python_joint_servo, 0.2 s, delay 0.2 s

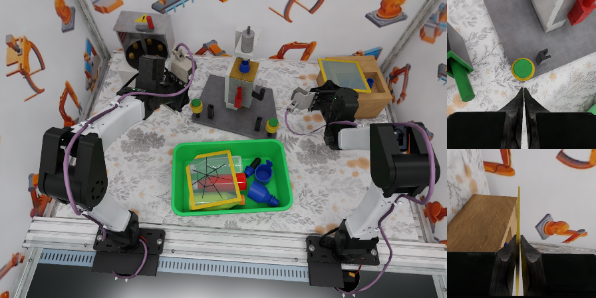R joints 6 106 46 50 -4 -86, 509 -288 155, 97 15 -17, 18 -5 98, 4. L joints -11 91 64 -11 20 15, 419 173 150, 65 -48 -59, -59 -81 1, 0. Camera -131 35 850, 47 1 -88, 5 -100 1
right.servo_j([0.098, 1.852, 0.803, 0.874, -0.078, -1.496])
right.gripper.move(0.004)
left.servo_j([-0.191, 1.586, 1.115, -0.188, 0.341, 0.265])
left.gripper.move(0.000)

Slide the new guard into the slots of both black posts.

right.servo_j([0.072, 1.511, 0.780, 0.501, -0.376, -1.264])
right.gripper.move(0.000)
